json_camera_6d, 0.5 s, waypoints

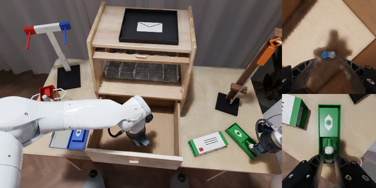R 502 243 792, -7 48 88, 85 -44 30, 23. L -20 189 774, 5 52 85, 63 65 -43, 67. Camera 821, 0 -56 -83
{"right": {"position": [0.502, 0.243, 0.792], "rotation": [-0.530, -0.762, 0.372, 0.845, -0.440, 0.304], "gripper": 0.023}, "left": {"position": [-0.020, 0.189, 0.774], "rotation": [0.776, -0.557, 0.295, 0.628, 0.645, -0.434], "gripper": 0.067}}

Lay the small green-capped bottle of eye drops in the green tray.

{"right": {"position": [0.502, 0.247, 0.799], "rotation": [-0.538, -0.760, 0.365, 0.840, -0.449, 0.305], "gripper": 0.038}, "left": {"position": [-0.020, 0.189, 0.774], "rotation": [0.776, -0.557, 0.296, 0.629, 0.646, -0.433], "gripper": 0.068}}
